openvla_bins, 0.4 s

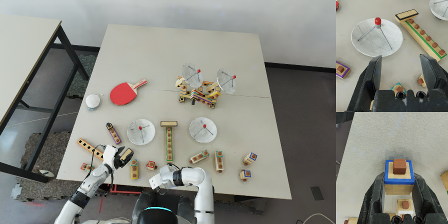R 34 322 993, 23 34 91, -44 -80 41, 31. L -189 182 906, 54 -46 71, 84 37 -39, 51. Camera 1050, 1 -47 -88

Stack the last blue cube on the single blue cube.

93 99 92 143 86 141 0 128 128 128 128 128 128 156
